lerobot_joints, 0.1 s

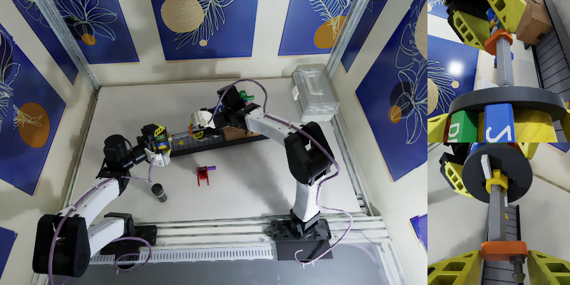R joints 33 105 78 -15 -50 -60, 326 58 195, -2 89 -45, 91 20 36, 35. L joints -6 59 21 22 40 81, 295 162 192, 65 -73 -22, -41 -9 -91, 83. Camera -196 -23 941, 53 1 -85, -3 -100 -3
{"right_j1.pos": 33.3, "right_j2.pos": 105.2, "right_j3.pos": 78.0, "right_j4.pos": -15.4, "right_j5.pos": -49.7, "right_j6.pos": -59.7, "right_grip.pos": 38, "left_j1.pos": -6.4, "left_j2.pos": 59.0, "left_j3.pos": 20.6, "left_j4.pos": 21.7, "left_j5.pos": 40.2, "left_j6.pos": 80.6, "left_grip.pos": 90}

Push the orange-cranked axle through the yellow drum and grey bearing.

{"right_j1.pos": 34.6, "right_j2.pos": 105.7, "right_j3.pos": 79.0, "right_j4.pos": -14.9, "right_j5.pos": -48.1, "right_j6.pos": -58.5, "right_grip.pos": 26, "left_j1.pos": -6.4, "left_j2.pos": 59.0, "left_j3.pos": 20.6, "left_j4.pos": 21.7, "left_j5.pos": 40.2, "left_j6.pos": 80.6, "left_grip.pos": 78}
